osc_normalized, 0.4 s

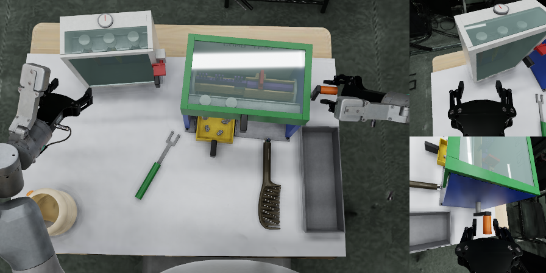R 472 -234 153, 42 61 -67, 87 -7 48, 36. L 468 331 172, 78 -21 -58, -27 -96 -1, 69. Camera 176 40 1036, 22 0 -98, 1 -100 0

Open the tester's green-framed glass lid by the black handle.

[-0.071, -0.052, 0.074, 0.028, 0.005, -0.012, -0.14, 0.000, 0.000, 0.000, 0.000, 0.000, 0.000, -1.00]
